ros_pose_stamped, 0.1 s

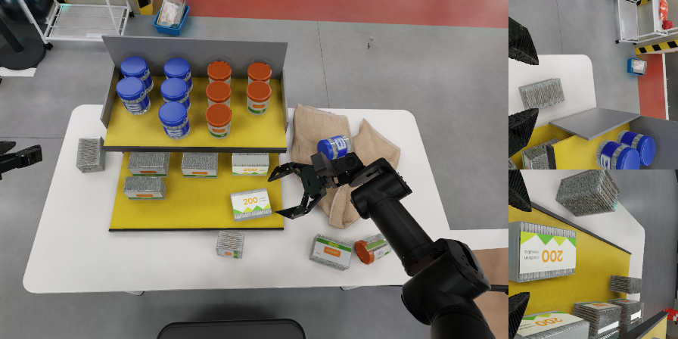R 456 -95 57, -15 86 -50, 99 17 1, 92. L 513 472 237, 72 -9 -69, -13 -99 -1, 55. Camera 149 -2 866, 44 -6 -89, -2 -100 6
right_pose: {position: {x: 0.4563, y: -0.0945, z: 0.0572}, orientation: {x: -0.556, y: -0.663, z: -0.325, w: 0.382}}
right_gripper: {position: 0.0922}
left_pose: {position: {x: 0.5131, y: 0.4721, z: 0.2370}, orientation: {x: 0.917, y: -0.063, z: 0.393, w: 0.024}}
left_gripper: {position: 0.0548}

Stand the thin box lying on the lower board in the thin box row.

right_pose: {position: {x: 0.4547, y: -0.0750, z: 0.0474}, orientation: {x: -0.551, y: -0.667, z: -0.322, w: 0.384}}
right_gripper: {position: 0.0925}
left_pose: {position: {x: 0.5131, y: 0.4721, z: 0.2371}, orientation: {x: 0.917, y: -0.063, z: 0.393, w: 0.024}}
